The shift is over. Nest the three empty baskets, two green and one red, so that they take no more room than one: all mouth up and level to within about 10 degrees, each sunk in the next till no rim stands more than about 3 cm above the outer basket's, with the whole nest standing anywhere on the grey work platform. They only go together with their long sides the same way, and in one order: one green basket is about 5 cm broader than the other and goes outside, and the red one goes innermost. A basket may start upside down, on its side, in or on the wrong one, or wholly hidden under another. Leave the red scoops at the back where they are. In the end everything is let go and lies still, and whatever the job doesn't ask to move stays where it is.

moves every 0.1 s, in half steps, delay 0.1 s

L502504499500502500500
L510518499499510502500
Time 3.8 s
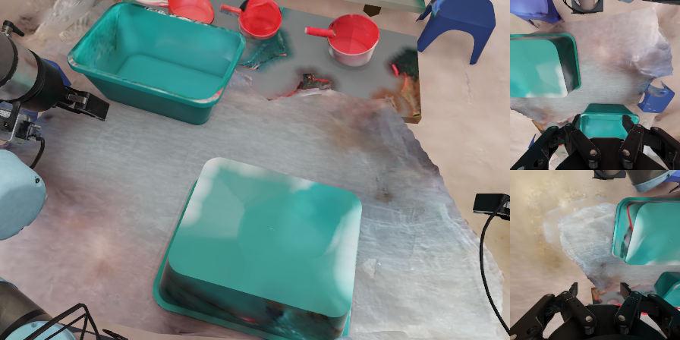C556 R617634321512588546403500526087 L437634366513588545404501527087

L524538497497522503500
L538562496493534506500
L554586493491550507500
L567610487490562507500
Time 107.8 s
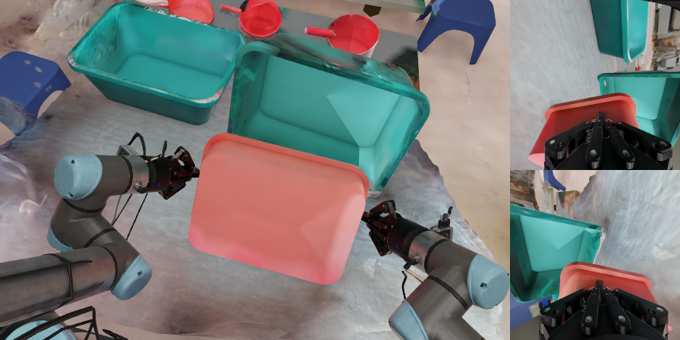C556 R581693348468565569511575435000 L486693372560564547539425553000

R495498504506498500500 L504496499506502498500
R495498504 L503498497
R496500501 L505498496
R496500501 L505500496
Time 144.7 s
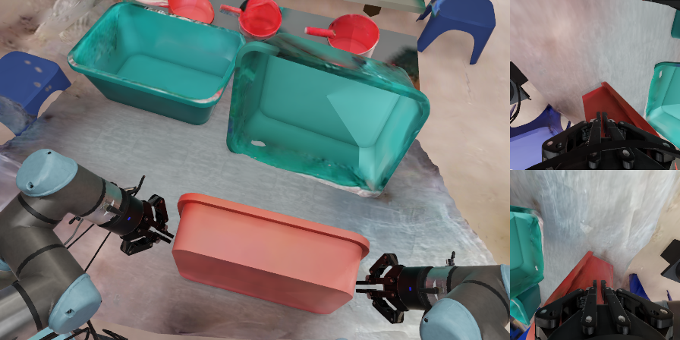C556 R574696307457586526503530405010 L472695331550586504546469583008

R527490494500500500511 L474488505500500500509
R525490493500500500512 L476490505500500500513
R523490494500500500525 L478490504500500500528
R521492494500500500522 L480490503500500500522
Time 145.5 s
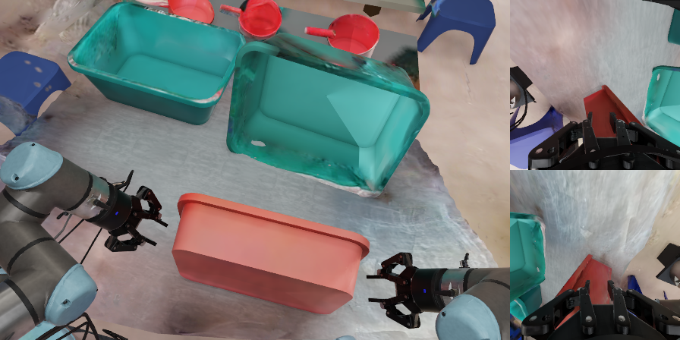C556 R579694306457586526503530405040 L467693333550586504546469583040

R513494496 L490494501
R513496496498500501522 L490494501500500500522
R512496497498500501522 L490494501500500500522
R512496497498500501522 L490494501500500500522
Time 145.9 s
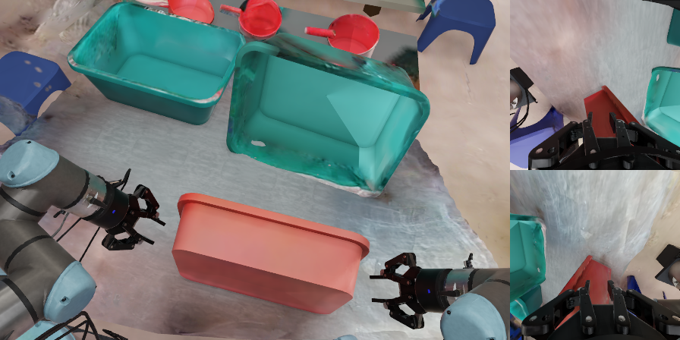C556 R580693305457586526503530405040 L466692333550586504546469583040

R512496497500500500522 L490496503500500500522
R510496497500500500509 L492496502500500500513
R510496497 L492496502
R510494497 L492496500
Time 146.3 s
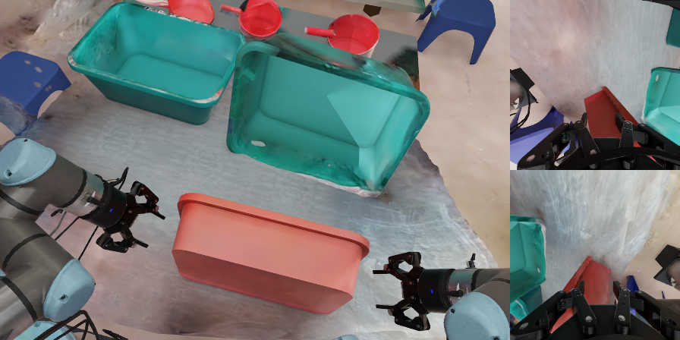C556 R581693305457586526503530405062 L465692333550586504546469583062

R510494497 L492496500
R512494499 L492496500
R512496499 L492496500
R512496499 L492496500
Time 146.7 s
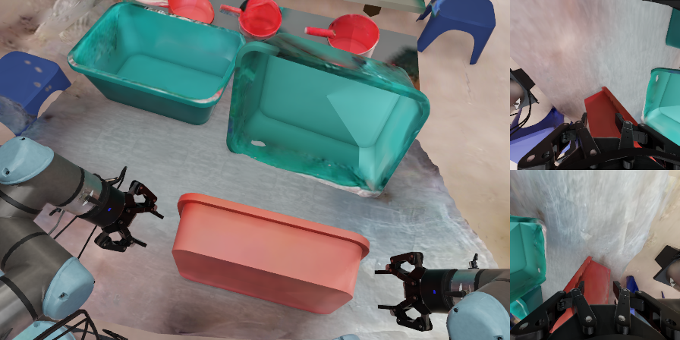C556 R582692305457586526503530405062 L464691333550586504546469583062

R510496497 L492496500
R508498498 L494496502
R506498498 L496498501
R504498499
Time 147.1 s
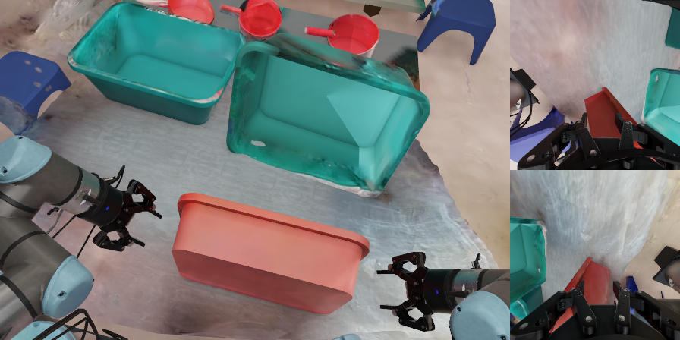C556 R583692305457586526503530405062 L463691333550586504546469583062

R504498499
hold
hold
hold
hold
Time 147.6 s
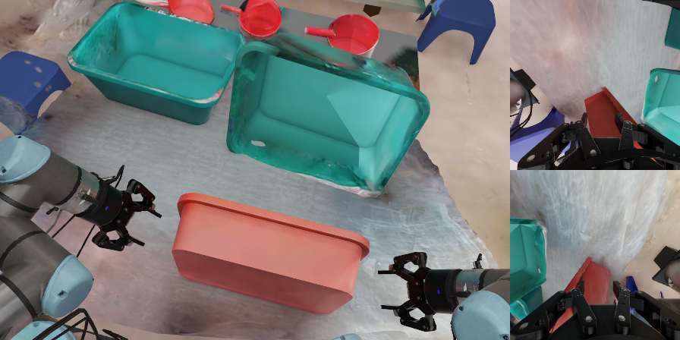C556 R584692305457586526503530405062 L463691334550586504546469583062

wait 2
L503496510502500501500
L514486534509498504500
L531470574521498507500
L557448623532496510500
L588426675545494512500
L626404718556492513500
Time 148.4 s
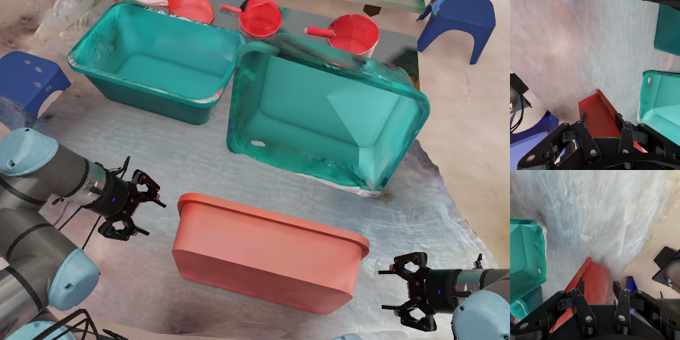C556 R584692305457586526503530405062 L466688341548587511547464581062

L609420679546492510500
L640408702553488510500
L673396715560484506500
L644414673549486503500
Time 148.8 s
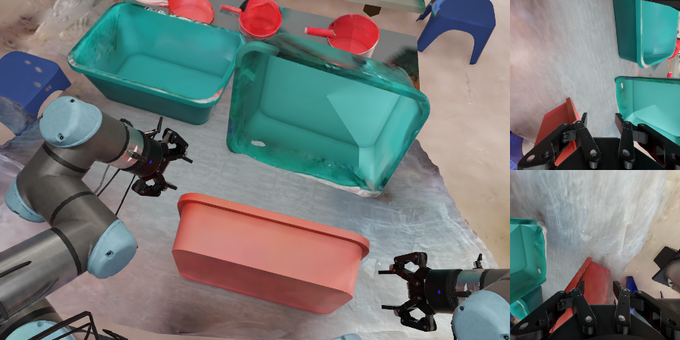C556 R584692305457586526503530405062 L480677365543585531546450574062

L682400690556482499500
L640426635541486497500
L677414650550482492500
L711406653555478489500
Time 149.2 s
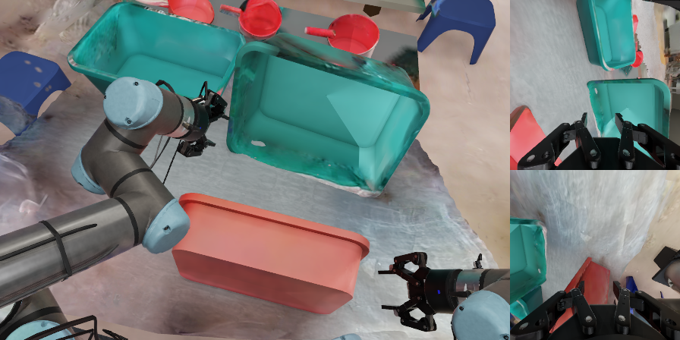C556 R584692305457586526503530405062 L499666387539577551542436564062

L677424621547482489500
L703420616550478484500
L712426598550476480500
L725432582551472475500
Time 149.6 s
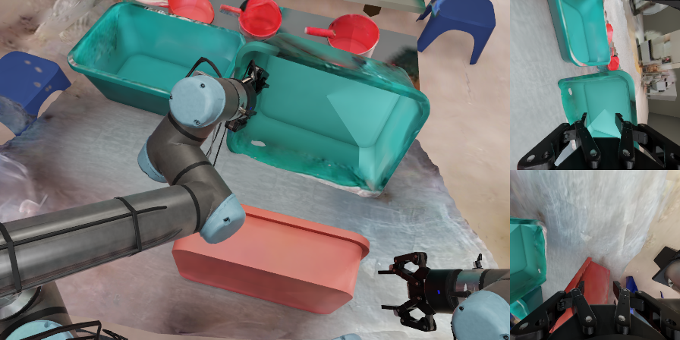C556 R584692305457586526503530405062 L522657403537563568534422552062

L721442563550470471500
L700458539544472471500
L666472520534476474500
L620484506525482478500
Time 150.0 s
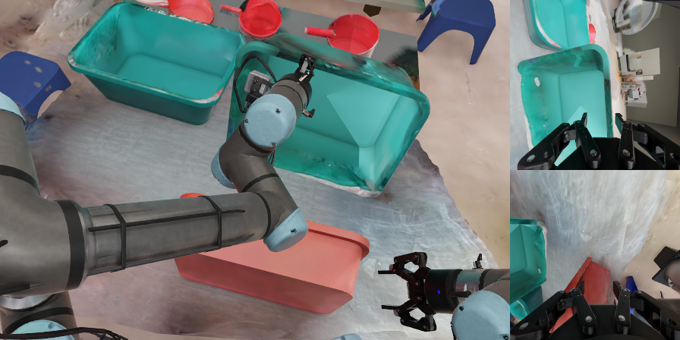C556 R584692305457586526503530405062 L548649412534543584520410538062

L577492499515488486500
L543496498510494491500
L522498498505496496500
L512498499
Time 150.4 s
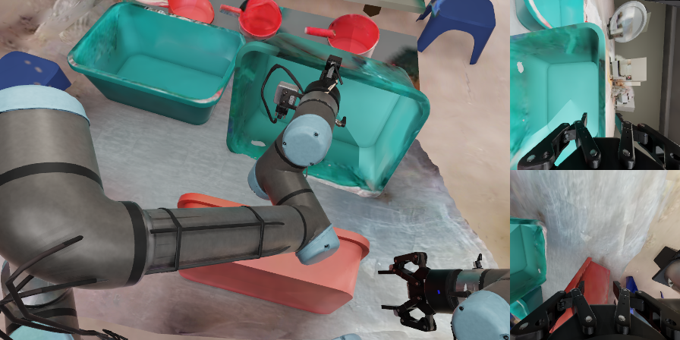C556 R584692305457586526503530405062 L559648413532534589512406532062

L506500498
hold
hold
hold
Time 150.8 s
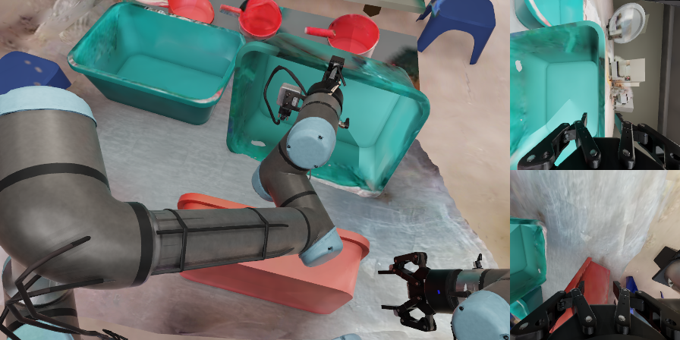C556 R584692305457586526503530405062 L560648412531533589511406531062

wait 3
L503504510
L505508519
L508512529
L510514535499502498500
L510514537
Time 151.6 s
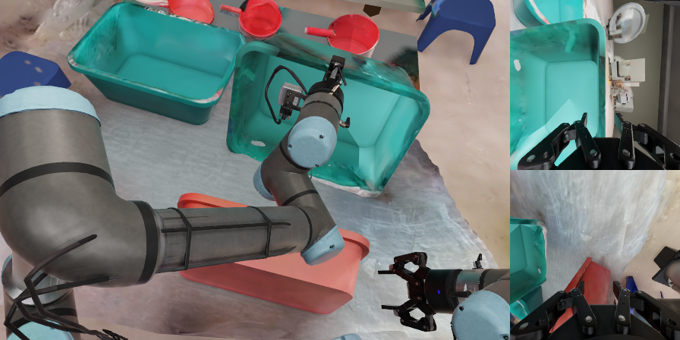C556 R584692305457586526503530405062 L561648414531533589511406531062

L513514538
L513514538
L513514540
L513514540
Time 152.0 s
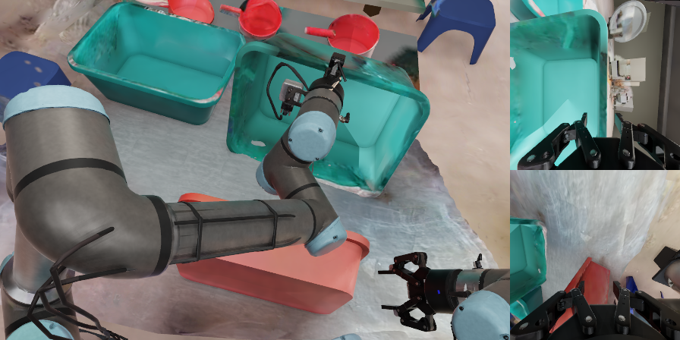C556 R584692305457586526503530405062 L562650418532533589511405531062

L513514538
L511512530
L508510529
L508510527
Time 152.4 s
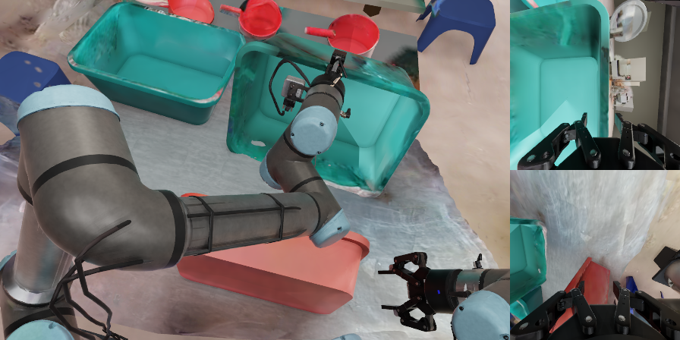C556 R584692305457586526503530405062 L564652422532533589511405531062

L507508525
L507508525
L506508523
L505508519
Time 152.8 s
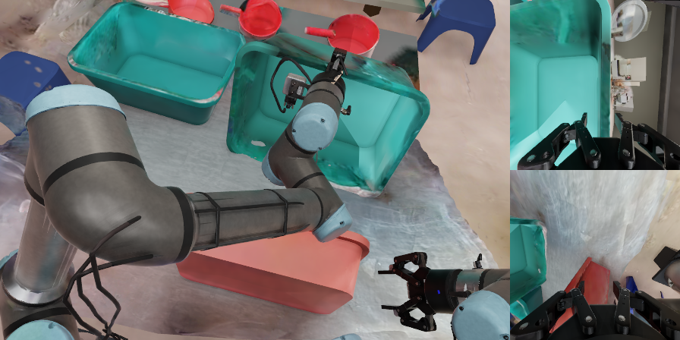C556 R584692305457586526503530405062 L565653425532533589511405531062

L504506515501500502460
L503504510501500502460
L502502506500500500460
hold
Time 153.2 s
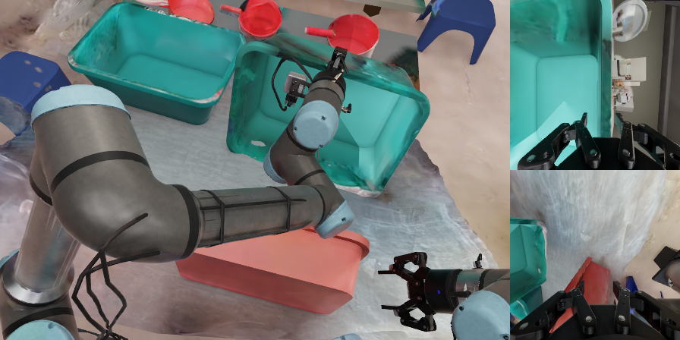C556 R584692305457586526503530405062 L565653427532533589511405531057

L499500502500500500460
L499500502500500500463
L498500501500500500478
L500500500500500500478
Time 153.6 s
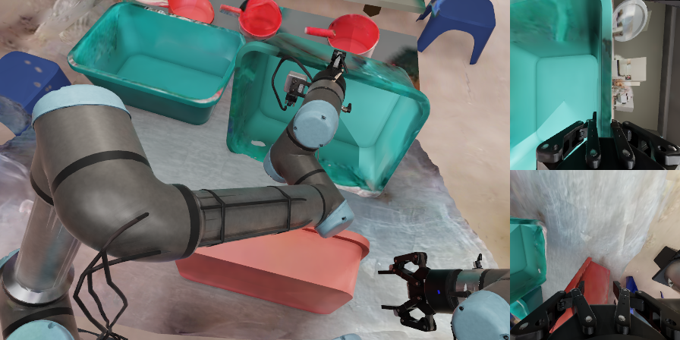C556 R584692305457586526503530405062 L565654428532533589511405531019

L500500500500500500483
L500498500500500500492
L500498500500500500493
L500498500500500500493
